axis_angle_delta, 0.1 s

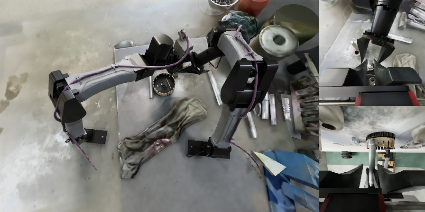R 396 -145 116, -19 72 -67, -96 -27 -2, 48. L 394 -143 139, 47 -72 -50, -83 -56 2, 20. Camera 72 -93 654, 20 6 -98, 10 -99 -4

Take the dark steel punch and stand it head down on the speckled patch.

right position: -0.1 -1.1 0.5; rotation: -0.93 0.05 0.37 1.4; gripper: 4.8
left position: 0.3 -0.4 2.8; rotation: -0.72 -0.68 -0.12 3.4; gripper: 0.0
